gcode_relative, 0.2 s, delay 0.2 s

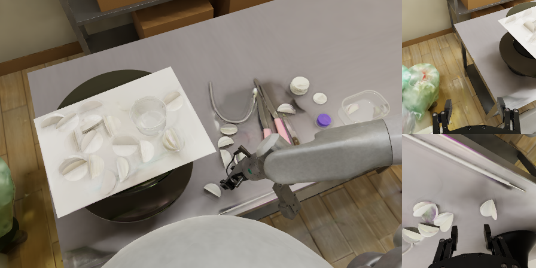R 321 -175 72, 30 17 -94, -49 87 1, 41. L 258 434 372, 76 -30 -58, -36 -93 1, 71. Camera 94 3 833, 43 -18 -89, -38 -92 0

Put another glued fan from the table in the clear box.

T1 G91 G1 X-2.5 Y7.8 Z-1.3 A-0.4 B-0.4 C3.4 S40.2
